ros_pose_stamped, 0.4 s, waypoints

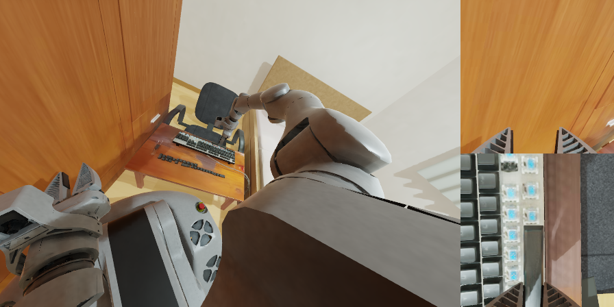R 490 -597 57, 5 -5 -100, 71 -70 7, 13. L 341 67 286, 93 -2 -36, 10 -95 30, 35. Base. Head -43 54. Camera 43 -22 687, 37 -64 -67, -56 -73 39
right_pose: {position: {x: 0.4903, y: -0.5973, z: 0.0574}, orientation: {x: 0.922, y: 0.385, z: 0.013, w: 0.032}}
right_gripper: {position: 0.0132}
left_pose: {position: {x: 0.3414, y: 0.0671, z: 0.2856}, orientation: {x: 0.814, y: 0.127, z: 0.558, w: 0.097}}
left_gripper: {position: 0.0349}
base: {forward: 0.0000, left: 0.0000, turn_left: 0.000}
head: {pan: -0.756, tilt: 0.950}

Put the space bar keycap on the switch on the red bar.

right_pose: {position: {x: 0.4882, y: -0.6013, z: 0.0523}, orientation: {x: 0.925, y: 0.379, z: 0.011, w: 0.036}}
right_gripper: {position: 0.0100}
left_pose: {position: {x: 0.3412, y: 0.0671, z: 0.2864}, orientation: {x: 0.815, y: 0.128, z: 0.557, w: 0.097}}
left_gripper: {position: 0.0359}
head: {pan: -0.756, tilt: 0.948}
